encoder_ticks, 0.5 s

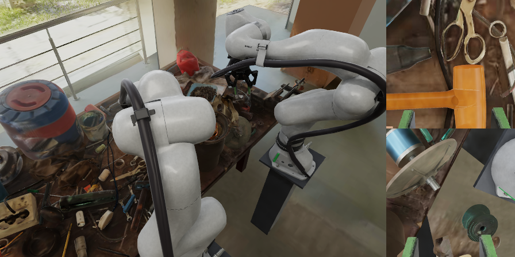R joints -21 -48 27 -147 17 88 58, 252 -278 325, -23 -3 -97, -85 -47 22, 54. L joints -17 6 -18 -129 20 125 -137, 439 110 163, 4 27 -96, 100 2 5, 65. Camera -222 543 1056, 47 -50 -73, -73 -69 0
1808,1497,2361,376,2246,3050,2703,54,1855,2112,1847,581,2274,3473,485,65

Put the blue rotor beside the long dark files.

1657,1719,2435,458,2228,3079,2928,48,1854,2111,1849,583,2274,3468,489,64
